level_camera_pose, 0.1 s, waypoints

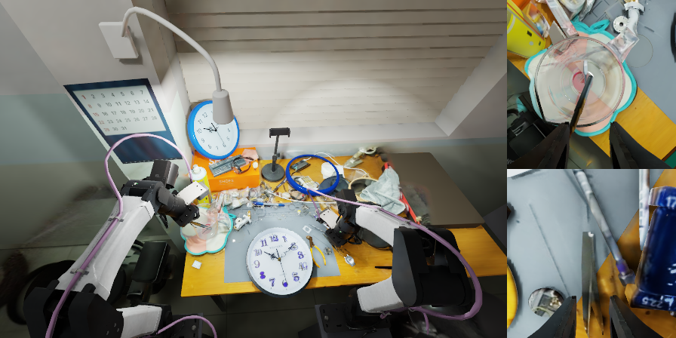R 304 790 323, -2 100 7, 83 -2 56, 21. L -195 628 345, 27 92 29, 75 -1 -66, 27. Camera 822, 0 76 65, 100 0 0
R576698331498600507583498556021 L451657336527592529575499434027

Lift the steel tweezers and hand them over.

R576698331498600508583498556022 L451657336527592529575499434028
